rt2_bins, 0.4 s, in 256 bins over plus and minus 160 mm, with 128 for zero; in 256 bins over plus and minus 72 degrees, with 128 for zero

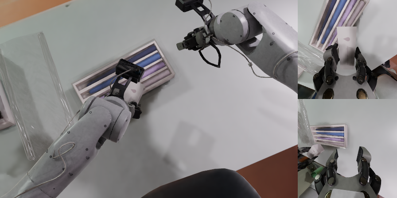R 547 -191 139, 25 42 -87, 21 -90 -37, 61. L 435 18 120, 27 -25 -93, -66 -75 1, 48. Camera 192 33 1288, 20 -6 -98, -29 -96 0

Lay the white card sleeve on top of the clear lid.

0 128 128 128 128 128 128 128 164 124 125 128 128 128 159
